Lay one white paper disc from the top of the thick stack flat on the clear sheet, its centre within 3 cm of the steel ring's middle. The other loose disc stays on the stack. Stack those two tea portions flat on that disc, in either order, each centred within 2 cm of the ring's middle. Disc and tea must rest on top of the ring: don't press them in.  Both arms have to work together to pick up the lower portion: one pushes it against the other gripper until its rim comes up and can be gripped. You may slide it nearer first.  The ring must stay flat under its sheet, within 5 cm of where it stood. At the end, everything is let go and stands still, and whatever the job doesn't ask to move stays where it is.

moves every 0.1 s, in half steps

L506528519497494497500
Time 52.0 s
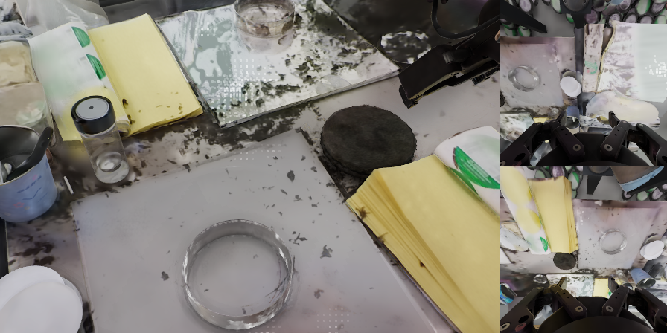C548 R551585353482586547408501461088 L398591290483590541408500462088

L515556538493486493500
L526602571488474489500
L535640597483466483500
L544668616478458482500
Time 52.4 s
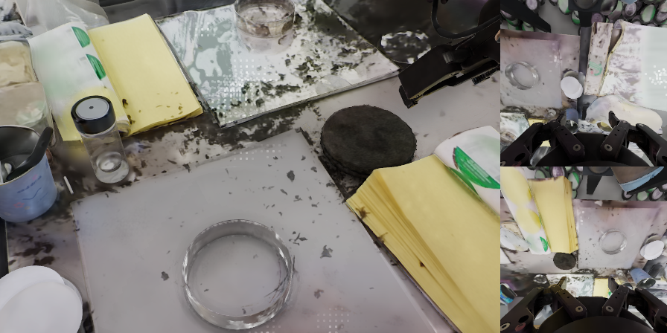C548 R551585353482586547408501461088 L401601297483592536411502454088

L548686626476454479500
L550696632476450479500
L553702635474450477500
L553704635474450477500
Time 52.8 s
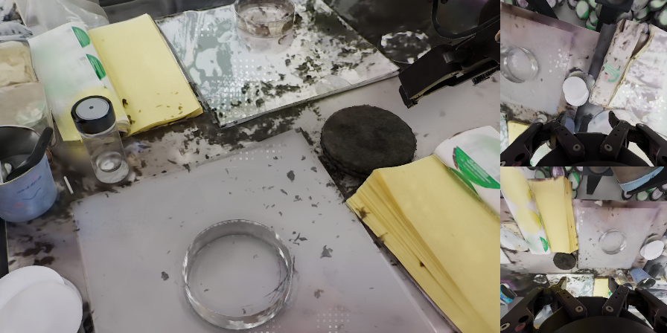C548 R551585353482586547408501461088 L406621311485596524421504439088

L554704636474448477500
L553702635474450477500
L554698636476450476500
L549684625479454479500
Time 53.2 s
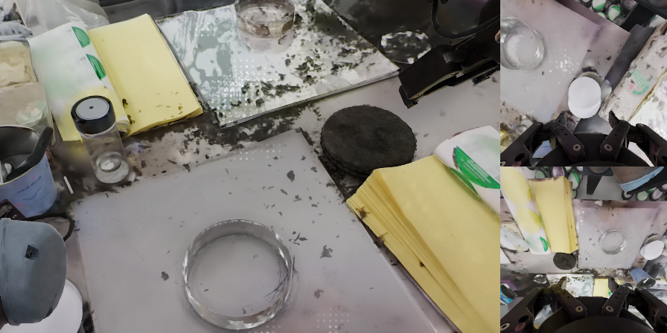C548 R551585353482586547408501461088 L413648329492599510438503421088

L546670615480458480500
L537638593484466485500
L531612577487472488500
L520576552491480492500
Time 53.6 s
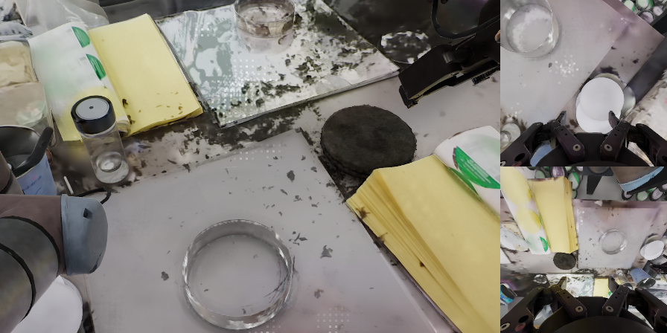C548 R551585353482586547408501461088 L418666341498600501451500413088

L511546533495488494500
L506524519497494497500
L502512511
L501506507
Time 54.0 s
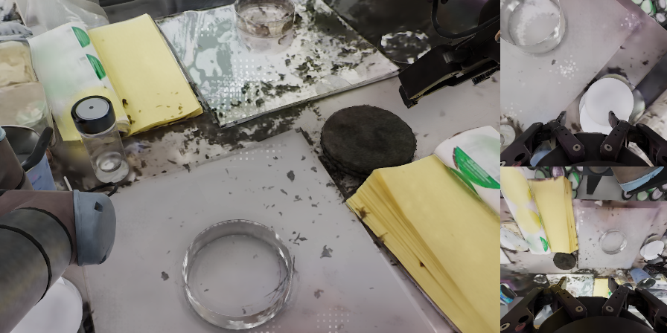C548 R551585353482586547408501461088 L419670344500600500454499411088

L501502504
hold
hold
hold
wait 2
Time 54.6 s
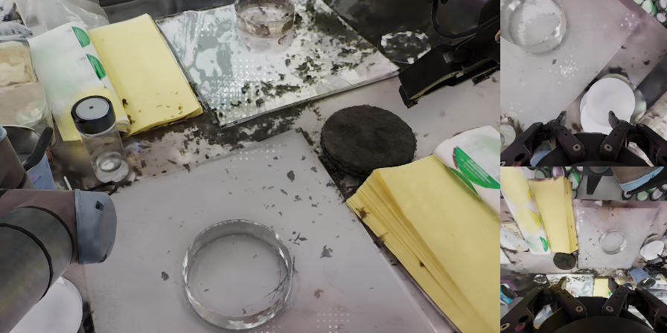C548 R551585353482586547408501461088 L419670345500600500454500411088

L502508496500500500484
L506516492500500500484
L511524488500500500466
L515532484500500500466
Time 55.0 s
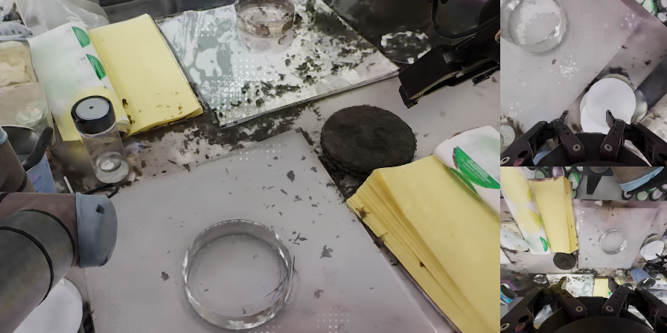C548 R551585353482586547408501461088 L419671344500600500454500411075

L518536484500500500460
L518536484500500500466
L515534487500500500463
L511532488500500500471
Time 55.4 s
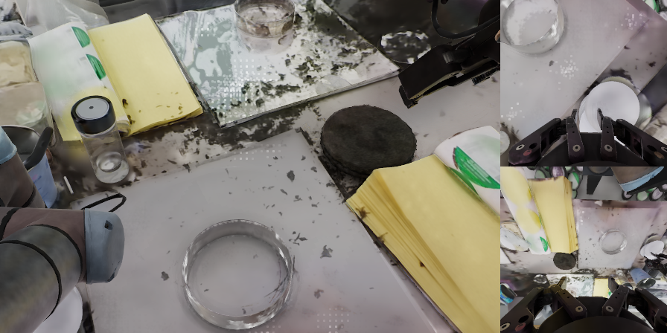C548 R551585353482586547408501461088 L421675343500600500455500411042

L506524492499500501480
L505516493499500501487
L503510495497500500495
L502506496
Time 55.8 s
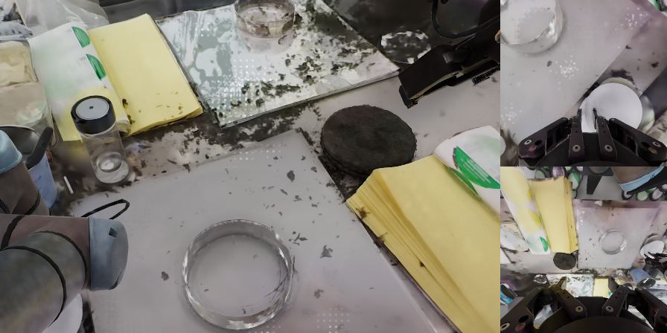C548 R551585353482586547408501461088 L422677342500600500455500411025

L500504497
L500504497
hold
hold
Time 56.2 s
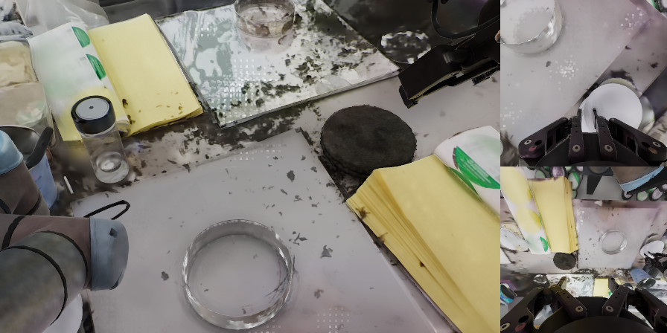C548 R551585353482586547408501461088 L422678342500600499455499411025

hold
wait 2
L500498500501500501486
L500498500501500501486
L500498500501500501486
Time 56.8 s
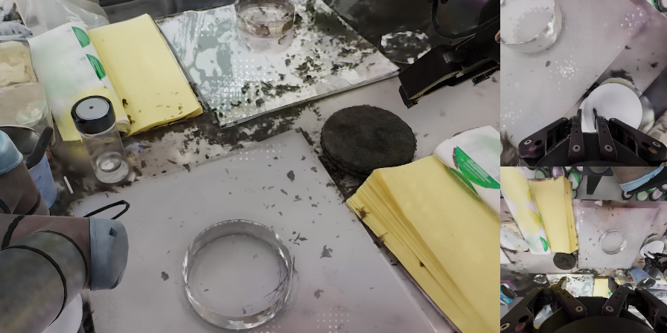C548 R551585353482586547408501461088 L422678342500600499455499411021

hold
L501500499500500500494
hold
hold
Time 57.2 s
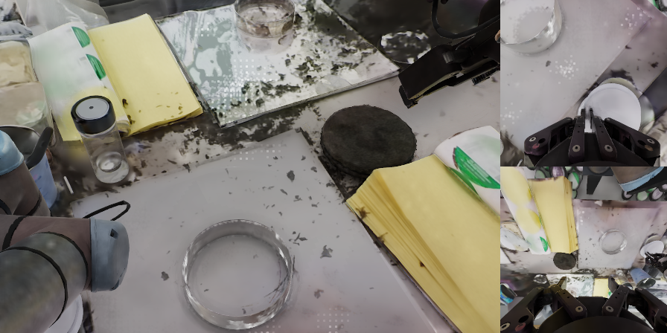C548 R551585353482586547408501461088 L422678342499600500455499411011

hold
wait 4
L500500500500500500489
L499500501500502500489
L499500501500500500489
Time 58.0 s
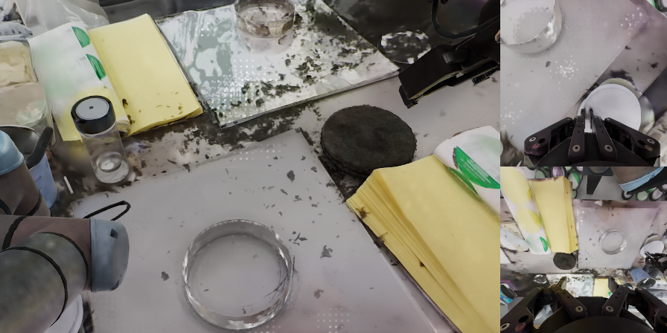C548 R551585353482586547408501461088 L422678342500600499454499411010

hold
L494494505500500500493
L491490511500500500492
L486486515500500500492
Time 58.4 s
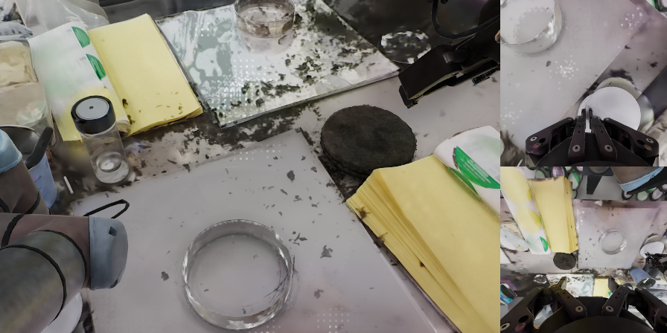C548 R551585353482586547408501461088 L421677342500600499454499411008

L483486517
L488488513
L491492508
L494496505
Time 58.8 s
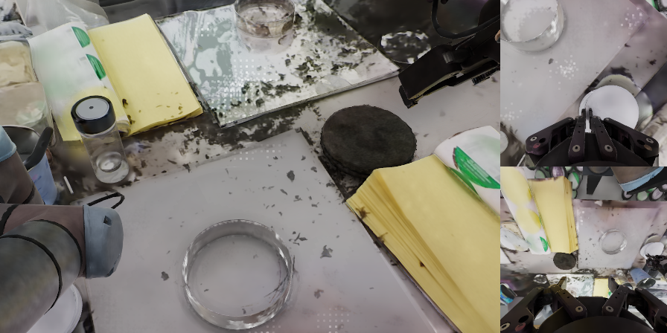C548 R551585353482586547408501461088 L420675344500600500454499411008

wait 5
L504506496
L509510492
L509512492
L509516492
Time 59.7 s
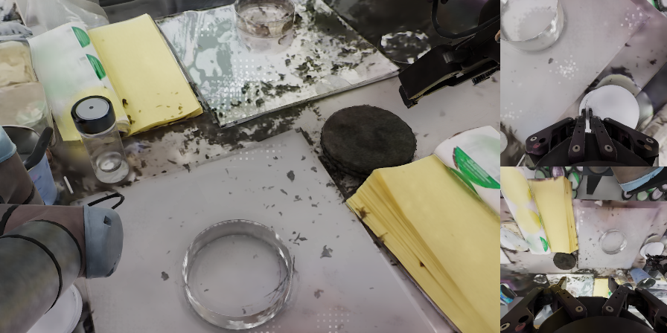C548 R551585353482586547408501461088 L420676344500600499454499411008

L507512493500500500514
L504508496500502500505
L503506497500500500515
L503504497500500500515
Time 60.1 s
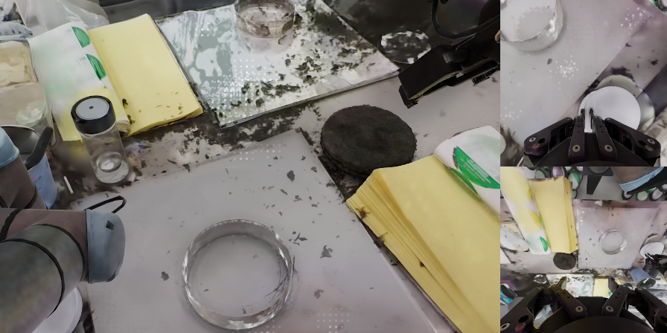C548 R551585353482586547408501461088 L420677343500600500454499411015

L503502497500500500513
L503502497500500500508
L501502499500500500506
hold
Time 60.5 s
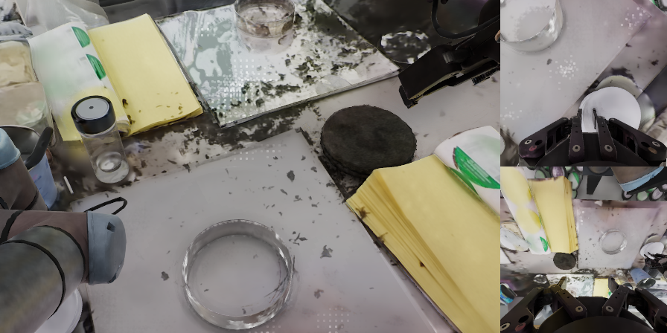C548 R551585353482586547408501461088 L420677343500600500454499411025

hold
hold
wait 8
L500498500500500500486
L500500500500500500486
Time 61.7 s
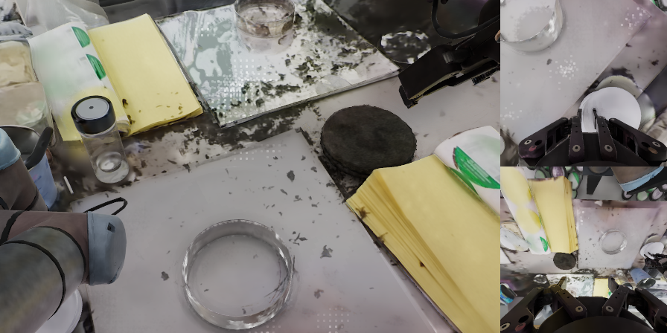C548 R551585353482586547408501461088 L420678343500600500454499411025

L500500500500500500486
hold
L500498500500500500494
hold
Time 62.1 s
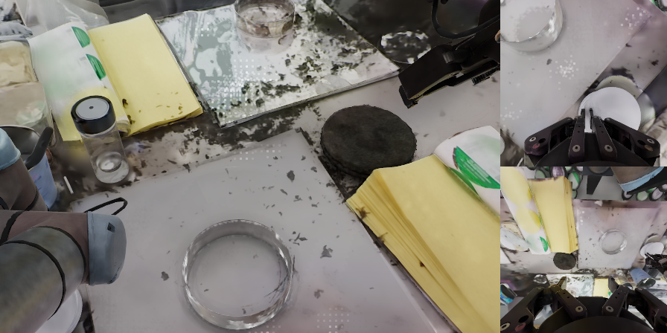C548 R551585353482586547408501461088 L420677343500600499454499411011

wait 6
L500500500500500500490
L500502500500500500490
L500502500500500500490
hold
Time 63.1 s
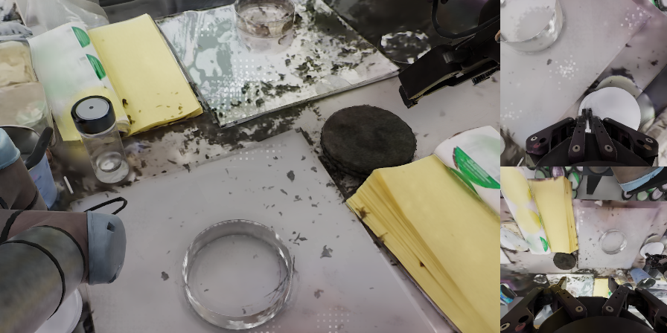C548 R551585353482586547408501461088 L420677343500600499454499411007

L497488503500500500493
L494476505500500500493
L490458509500500500493
L487442512
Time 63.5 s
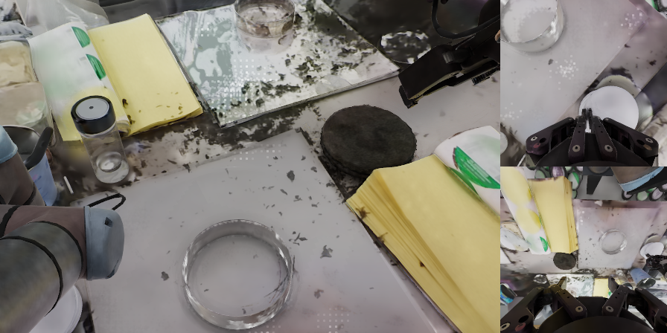C548 R551585353482586547408501461088 L420675344500600499454499411007

L487440512
L487442512
L491458508
L494472505
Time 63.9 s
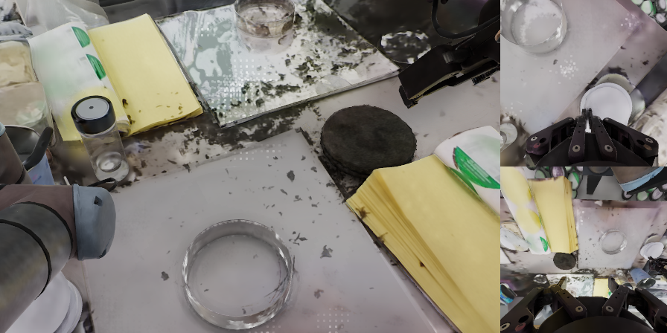C548 R551585353482586547408501461088 L419668345500600500454499411007

L497484503
L499492501
L499496501
hold
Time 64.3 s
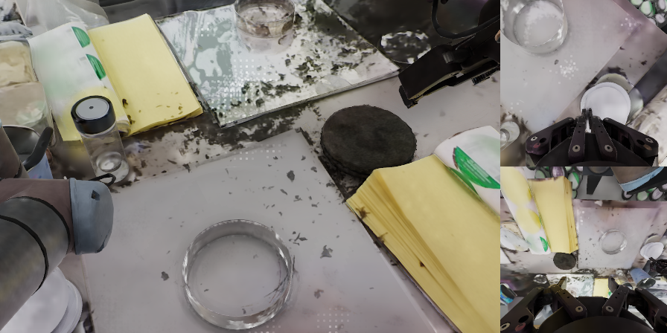C548 R551585353482586547408501461088 L418667345500600500454499411007

hold
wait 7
L501474499500504500493
L503446500500508500493
L507426499500528500493
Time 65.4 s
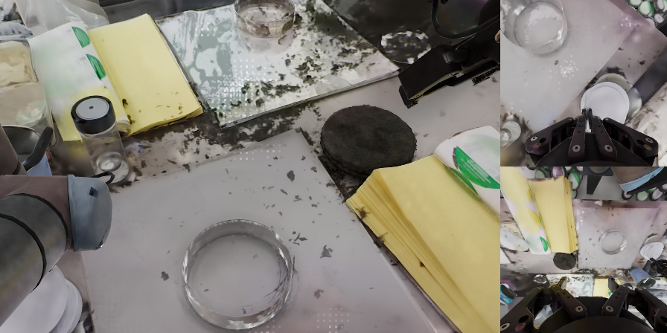C548 R551585353482586547408501461088 L418665345500600499453499412007

L513414502500546500493
L520416501500566500493
L523422501500582500493
L525428501500594500493
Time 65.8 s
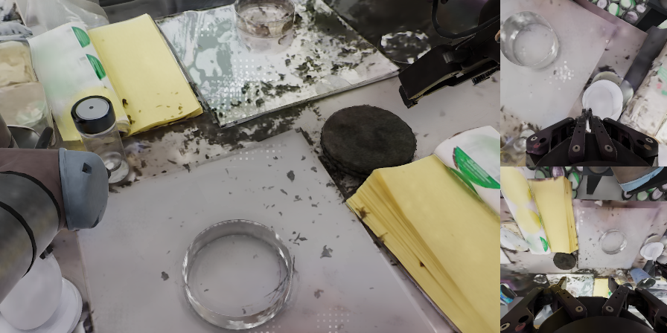C548 R551585353482586547408501461088 L420655346500600500433499426007

L525430501500600500493
L525432501500602500494
L528434502500604500494
L540438502500594500494
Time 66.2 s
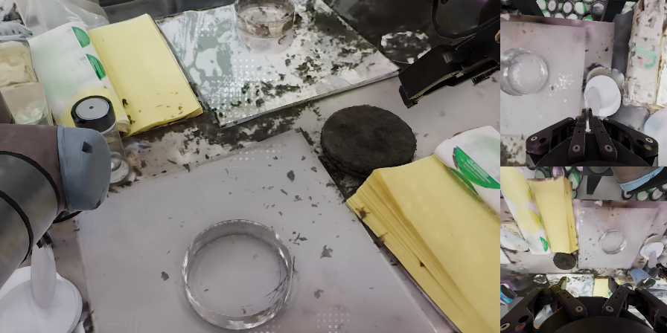C548 R551585353482586547408501461088 L423647346500600500408500460007

L551444503500586500494
L582458505500566500494
L610468506500548500494
L638480508500530500494
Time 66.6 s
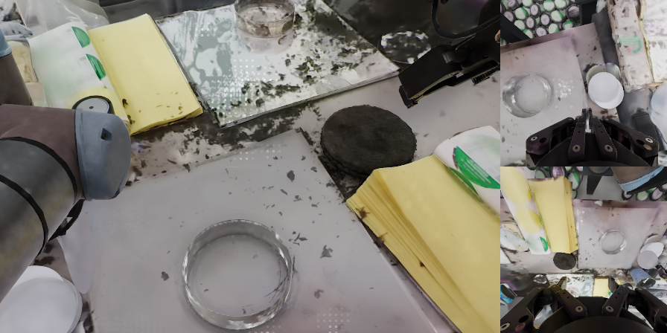C548 R551585353482586547408501461088 L432642346500600500401500489007

L657488511500518500494
L669494510500508500494
L675498510
L679500509
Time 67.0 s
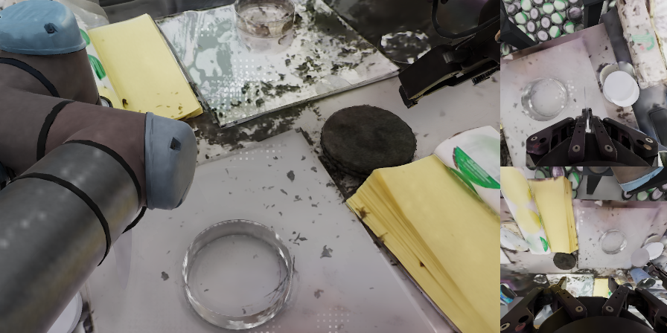C548 R551585353482586547408501461088 L449640347500600500400500494007

L681504508
L682502509
L682502509
L677512509
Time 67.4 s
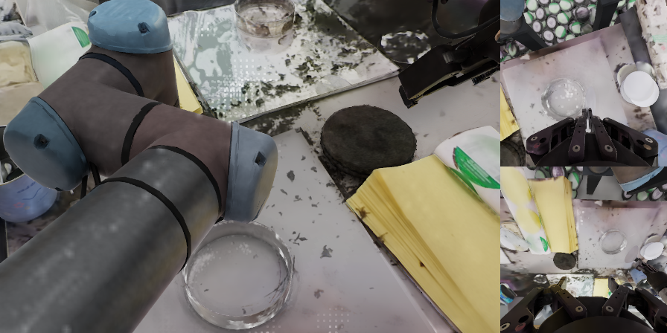C548 R551585353482586547408501461088 L473641349500600500400500494007

L674522509
L661542507
L651560507
L631580506
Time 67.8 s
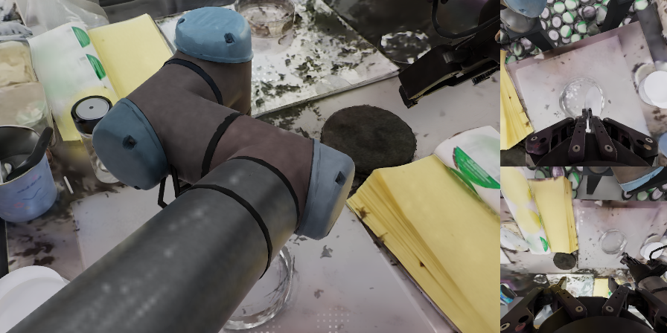C548 R551585353482586547408501461088 L492645350500600500400500494007

L616592507
L593600505
L575604503
L557602500
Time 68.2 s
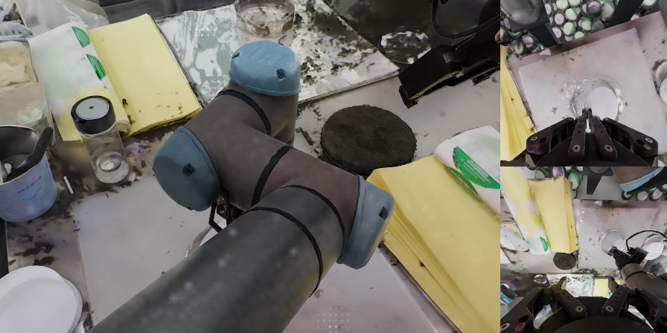C548 R551585353482586547408501461088 L504656351500600500400500494007

L543598500
L531592499
L524586497
L517564498500502500514
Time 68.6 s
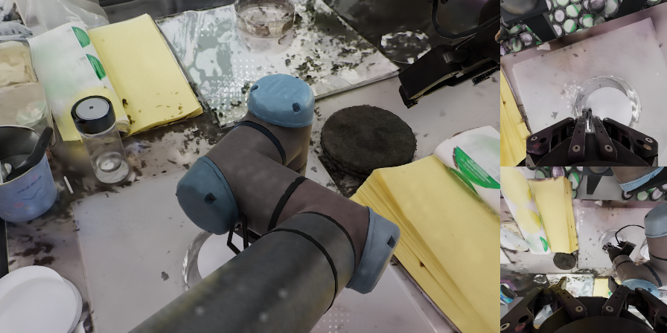C548 R551585353482586547408501461088 L509667351500600500400500494006

L510544496500502500507
L506526498500502500525
L503514497500500500525
L501508499500500500520
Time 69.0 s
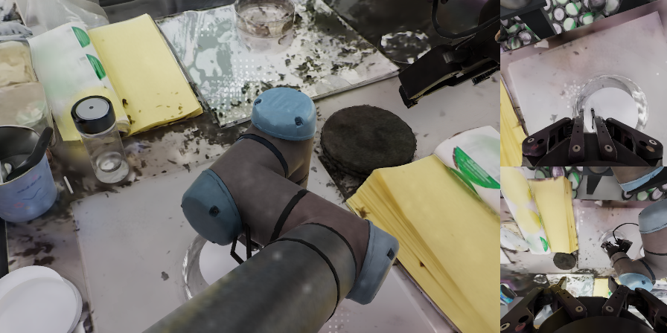C548 R551585353482586547408501461088 L510670351500600500400500494020

L500506497499500501515
L500504497499500501508
hold
hold
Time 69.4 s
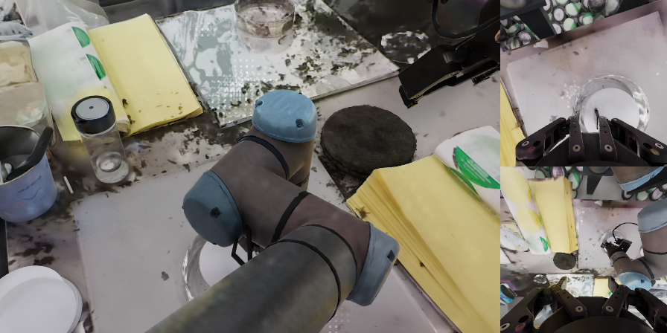C548 R551585353482586547408501461088 L510671351500600500400500495031

hold
hold
hold
L500498503
L500498503
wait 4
R510516523496510501500 L512478508
R523534547493522504500 L527456516500498497500
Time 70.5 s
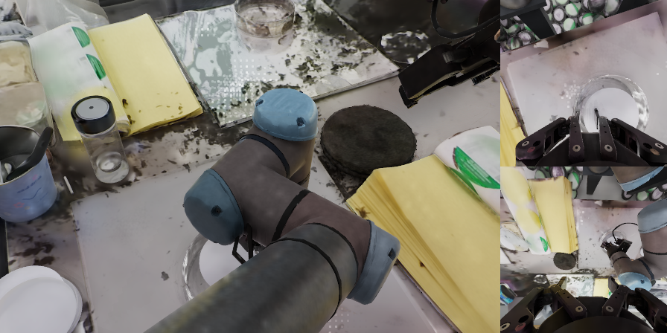C548 R551585353482587547408501462088 L510670351500600500400500495031

R543564587485542508491 L541448543503496489500
R560590621480558510491 L554448570504492480500
R571610649475574511485 L561468604508488466506
R580624665471584512485 L560488631510484457506
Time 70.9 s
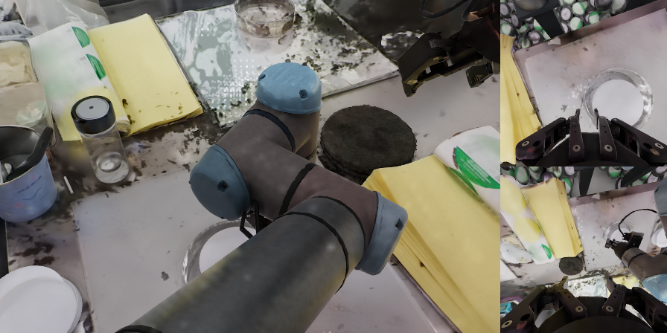C548 R558594366488590543402495483081 L516665359507600502401507492031

R582632673468590512484 L562504651511482450510
R585632679468594512488 L563514661512480444510
R586634681467596514485 L563520667513480443511
R586636681467598514487 L560522669513480440508
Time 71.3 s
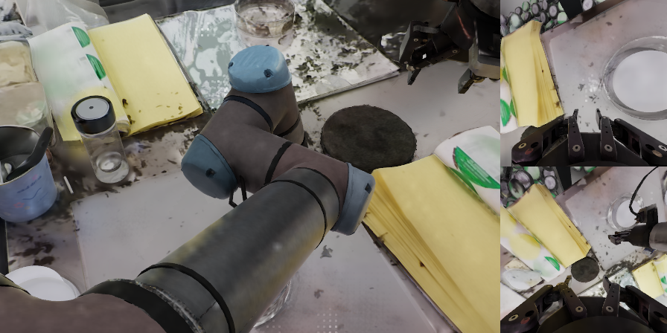C548 R568610388498595533403490522068 L524666378529595508406530485040

R587636682467598514486 L560522669513480440510
R587638682467598514488 L558522671513480440508
R586638683467598514485 L558522671513478440509
R586638681467596514488 L558522671513478440508
